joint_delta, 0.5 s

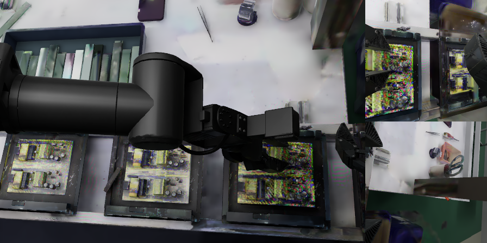R joints 26 -21 -16 -160 -56 72 -30, 366 -220 210, 80 12 -59, 15 -99 0, 108. L joints 90 146 70 -119 71 40 -3, 319 -64 122, -1 -56 -83, -100 2 -1, 36. Camera 145 -3 860, 31 18 -93, 5 -98 -17

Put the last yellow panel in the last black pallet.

L527513482523474483503464
